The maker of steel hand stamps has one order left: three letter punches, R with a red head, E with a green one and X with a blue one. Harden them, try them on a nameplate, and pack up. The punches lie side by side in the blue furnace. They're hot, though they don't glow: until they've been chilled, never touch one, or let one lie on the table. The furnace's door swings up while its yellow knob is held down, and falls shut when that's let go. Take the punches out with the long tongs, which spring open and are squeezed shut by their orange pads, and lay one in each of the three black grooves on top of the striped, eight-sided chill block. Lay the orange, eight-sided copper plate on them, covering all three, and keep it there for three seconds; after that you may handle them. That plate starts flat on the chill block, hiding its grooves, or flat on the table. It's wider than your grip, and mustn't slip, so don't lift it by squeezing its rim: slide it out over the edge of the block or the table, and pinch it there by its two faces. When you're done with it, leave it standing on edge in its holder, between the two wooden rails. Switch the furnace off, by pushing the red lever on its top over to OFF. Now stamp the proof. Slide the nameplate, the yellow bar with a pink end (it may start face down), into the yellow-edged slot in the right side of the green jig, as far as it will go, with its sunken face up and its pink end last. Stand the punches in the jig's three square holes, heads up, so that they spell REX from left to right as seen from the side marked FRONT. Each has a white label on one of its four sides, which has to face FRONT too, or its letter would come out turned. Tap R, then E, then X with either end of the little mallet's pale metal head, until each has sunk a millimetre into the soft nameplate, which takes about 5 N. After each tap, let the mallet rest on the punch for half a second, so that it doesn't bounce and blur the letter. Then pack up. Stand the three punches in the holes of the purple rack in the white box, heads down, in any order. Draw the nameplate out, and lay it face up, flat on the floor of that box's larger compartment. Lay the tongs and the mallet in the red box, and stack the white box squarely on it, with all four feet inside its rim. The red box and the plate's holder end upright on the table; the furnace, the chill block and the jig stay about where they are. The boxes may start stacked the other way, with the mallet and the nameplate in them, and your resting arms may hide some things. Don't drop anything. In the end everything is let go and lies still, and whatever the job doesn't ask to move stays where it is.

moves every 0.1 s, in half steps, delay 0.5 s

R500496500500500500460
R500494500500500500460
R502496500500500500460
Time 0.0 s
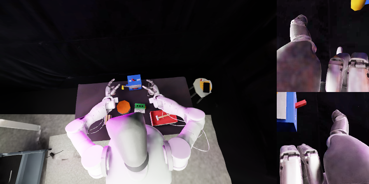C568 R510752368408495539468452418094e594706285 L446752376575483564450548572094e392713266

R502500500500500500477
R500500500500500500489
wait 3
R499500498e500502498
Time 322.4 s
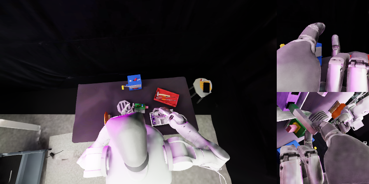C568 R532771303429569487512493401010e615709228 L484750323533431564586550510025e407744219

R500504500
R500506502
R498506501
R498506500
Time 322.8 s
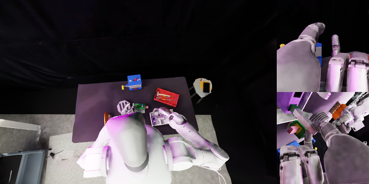C568 R532773303429569487512493401010e614710228 L484750323533431564586550510025e407744219

R500506498
R500506500
R500506500
R500506500
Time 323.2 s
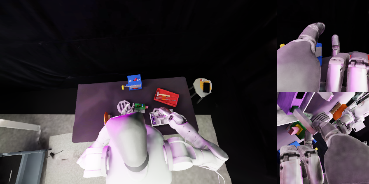C568 R532774303429569487512493401010e614711228 L484750323533431564586550510025e407744219

R500508500
R500506500
R500504500
R500506500
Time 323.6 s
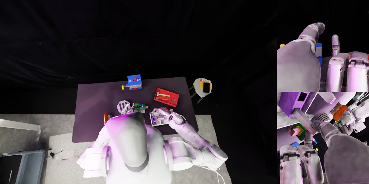C568 R532775303429569487512493401010e613712228 L484750323533431564586550510025e407744219

R498506500
R498506501
R500506502
R500504500500500500514
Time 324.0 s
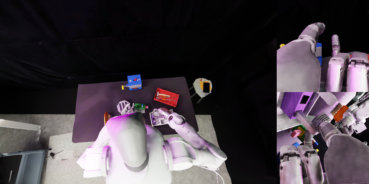C568 R532777303429569487512493401010e613713228 L484750323533431564586550510025e407744219

R500500500500500500514
R500500500500500500510
hold
hold
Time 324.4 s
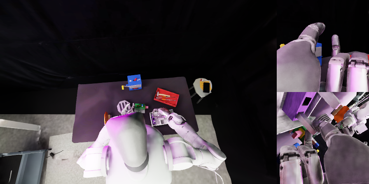C568 R532778303429569487512493401010e612713228 L484750323533431564586550510025e407744219

hold
hold
hold
hold
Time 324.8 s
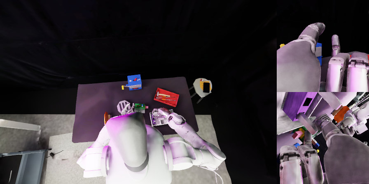C568 R532778303429569487512493401019e612713228 L484750323533431564586550510025e407744219

hold
hold
R508466500
R516432502
R512438501
R504452499
R502474500
R500494500
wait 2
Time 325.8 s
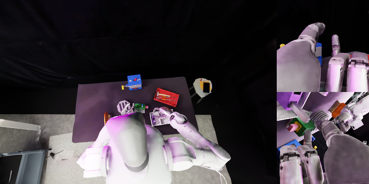C568 R534769303429569487512493401019e615707229 L484750323533431564586550510025e407744219

R498502508500504500500e498508500
R492508525500512498500e488532499
R479514544500518498500e475560502
R458516558500522500500e461580516
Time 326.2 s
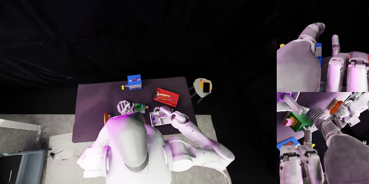C568 R534765303429569487512493401019e617703229 L484750323533431564586550510025e407744219

R435508567500522502500e451590532
R416496566500516502500e442588544
R410486557502510500500e440576552
R420482543502506500500e449554550
R446486526e467530535
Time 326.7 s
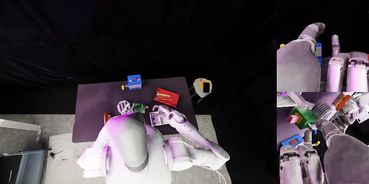C568 R530767310429570494502492400019e613711230 L484750323533431564586550510025e407744219

R477492511e486512515
R496498501
hold
hold
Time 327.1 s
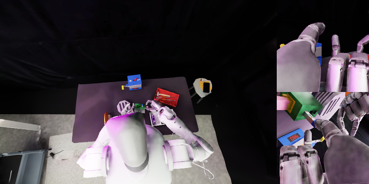C568 R513767322428570501491492401019e603727238 L484750323533431564586550510025e407744219

hold
hold
R500502500
R498506500502500500500
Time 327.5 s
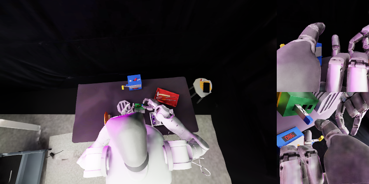C568 R509766324428570502490493401019e599731242 L484750323533431564586550510025e407744219

R496506499
R496506499
R498506500502500499500
R498506500
R496506499
R496506499
R496506499
R496506501e490510491
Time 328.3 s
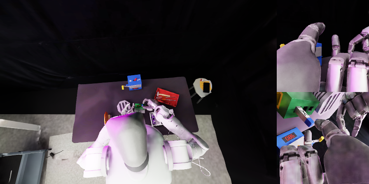C568 R508767324428570503490494401019e599731242 L484750323533431564586550510025e407744219

R496504501e488512491
R496506499
R498506500
R496506499
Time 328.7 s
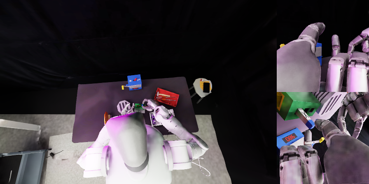C568 R508768324429570503490494401019e598732241 L484750323533431564586550510025e407744219

R496506499
R496506501
R496506501
R496506501
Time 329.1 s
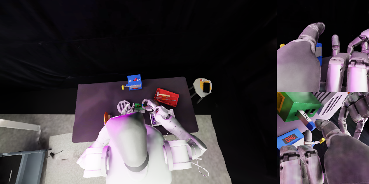C568 R507769324429570503490495401019e596733241 L484750323533431564586550510025e407744219

R498506501
R498502500502498500480
R498500500502498500480e494506492
R500500500500500500493e494506492
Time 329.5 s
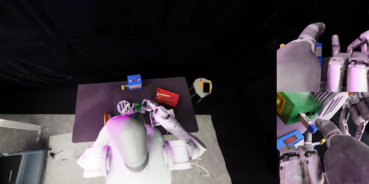C568 R506771324429570503490494401019e596734241 L484750323533431564586550510025e407744219

R500500500500500502493
R500500500500500500493
hold
hold
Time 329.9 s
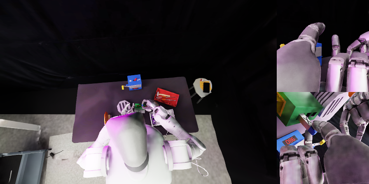C568 R506771324429570503491495401010e595734241 L484750323533431564586550510025e407744219

hold
hold
L493466529
L488430559
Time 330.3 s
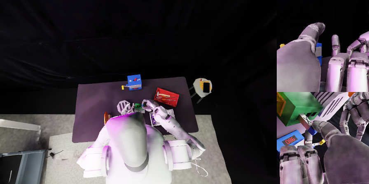C568 R506771324429570503491495401010e595735240 L484750323533431564586550510025e407745220

L488416569
L488418567
L493452537e486490540
L500486510e486490517
hold
